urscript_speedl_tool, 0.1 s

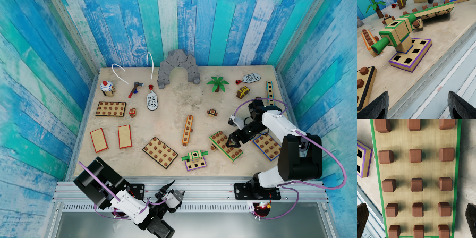R 241 869 365, -49 87 -10, 69 46 56, 90. L -23 885 160, 62 28 74, 69 26 -68, 59. Camera 943, -2 87 49, 100 2 0

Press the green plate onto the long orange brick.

speedl(in_tool([-0.002, -0.006, 0.018, 0.03, -0.04, 0.00]), a=5) # right
rq_move(0) # right
speedl(in_tool([0.000, 0.000, 0.000, 0.00, 0.00, 0.00]), a=5) # left
rq_move(87) # left
